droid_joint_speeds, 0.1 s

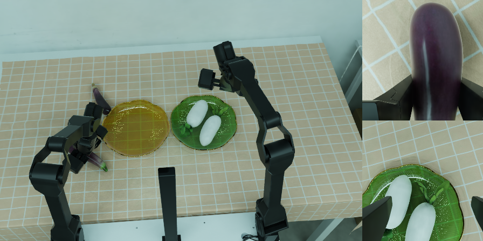R joints 14 105 102 -58 9 28, 442 -221 207, 48 -3 -88, -26 -96 -11, 74. L joints -13 102 61 -43 -16 -69, 327 281 30, 16 25 -95, 84 -54 -1, 30. Camera -380 2 1250, 56 -5 -83, -9 -100 0

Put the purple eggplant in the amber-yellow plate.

[0.00, 0.00, 0.00, 0.00, 0.00, 0.00, 0.14, -0.01, 0.03, 0.28, -0.39, -0.04, -0.44, 0.80]
